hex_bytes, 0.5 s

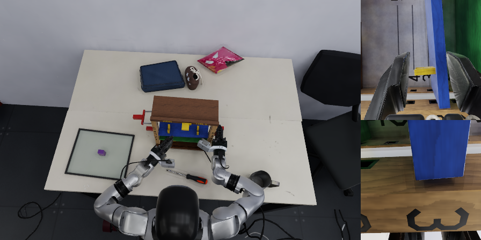R 186 959 403, 8 0 100, 0 -100 0, 16. L -22 951 344, 64 -1 76, -1 100 2, 37. Camera 1096, 2 91 42, 100 -2 0

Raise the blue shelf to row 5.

800800800800800800FFF8628348978128A97FF92F
